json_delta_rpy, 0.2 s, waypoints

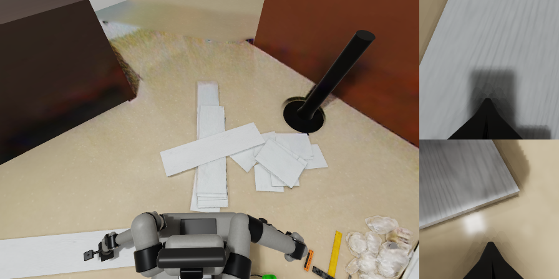R 128 -338 18, 21 72 -66, 96 -29 -2, 0. L -11 573 21, -26 55 -80, 92 38 -5, 0. Camera 34 -36 1331, 49 -3 -87, -2 -100 2

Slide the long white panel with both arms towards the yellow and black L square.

{"right": {"position": {"x": 2.0, "y": 4.0, "z": 1.6}, "rotation": {"roll": 0.7, "pitch": -0.2, "yaw": 0.4}}, "left": {"position": {"x": 19.7, "y": 3.3, "z": 0.2}, "rotation": {"roll": 0.5, "pitch": -2.0, "yaw": -1.0}}}
